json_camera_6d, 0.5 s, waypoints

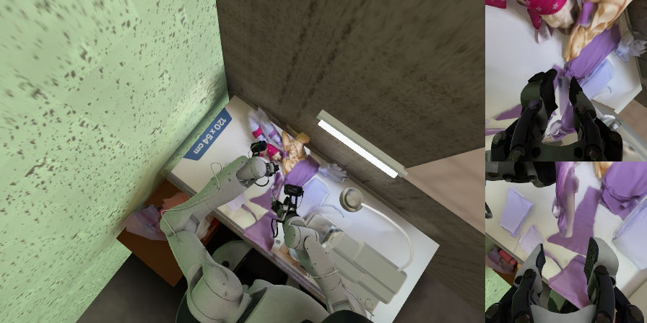R 151 161 1174, -21 -42 88, 92 21 32, 53. L 141 34 1246, 48 3 88, 86 -20 -46, 14. Camera 1330, 0 -18 -98
{"right": {"position": [0.151, 0.161, 1.174], "rotation": [0.322, -0.881, -0.347, 0.924, 0.213, 0.318], "gripper": 0.053}, "left": {"position": [0.141, 0.034, 1.246], "rotation": [-0.164, -0.979, 0.120, 0.862, -0.202, -0.465], "gripper": 0.014}}

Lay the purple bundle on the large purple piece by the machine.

{"right": {"position": [0.138, 0.140, 1.224], "rotation": [0.324, -0.881, -0.346, 0.923, 0.214, 0.320], "gripper": 0.052}, "left": {"position": [0.141, 0.033, 1.244], "rotation": [-0.168, -0.979, 0.119, 0.860, -0.205, -0.467], "gripper": 0.000}}
